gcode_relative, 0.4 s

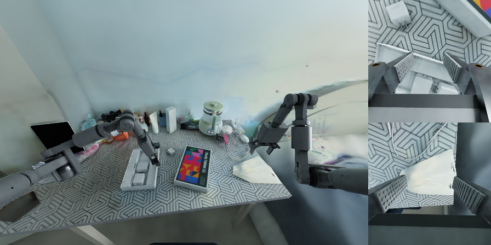R 511 -412 117, 3 0 -100, 0 -100 0, 81. L 507 152 66, 8 -23 -97, -93 -36 1, 58. Base. Camera 55 0 650, 81 0 -58, 0 -100 0

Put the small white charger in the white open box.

T2 G91 G1 X82.9 Y-50.8 Z0.6 A-3.0 B-1.2 C14.8 S58.0
